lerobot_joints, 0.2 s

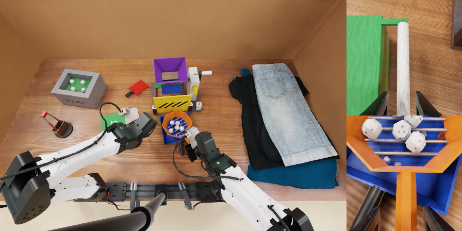R joints 30 47 10 -10 -3 -2, 203 -125 48, 58 38 -72, 54 -84 -1, 39. L joints -48 77 45 -37 -33 -54, 258 115 108, 61 17 -78, 25 -97 -1, 26. Camera -48 -50 805, 46 0 -89, 0 -100 0
{"right_j1.pos": 29.5, "right_j2.pos": 47.0, "right_j3.pos": 9.6, "right_j4.pos": -9.7, "right_j5.pos": -3.3, "right_j6.pos": -2.0, "right_grip.pos": 42, "left_j1.pos": -48.0, "left_j2.pos": 77.3, "left_j3.pos": 44.7, "left_j4.pos": -37.0, "left_j5.pos": -33.3, "left_j6.pos": -53.6, "left_grip.pos": 28}

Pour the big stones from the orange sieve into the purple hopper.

{"right_j1.pos": 29.9, "right_j2.pos": 47.7, "right_j3.pos": 9.6, "right_j4.pos": -8.1, "right_j5.pos": -1.6, "right_j6.pos": -0.9, "right_grip.pos": 43, "left_j1.pos": -48.0, "left_j2.pos": 77.3, "left_j3.pos": 44.7, "left_j4.pos": -37.0, "left_j5.pos": -33.3, "left_j6.pos": -53.6, "left_grip.pos": 29}
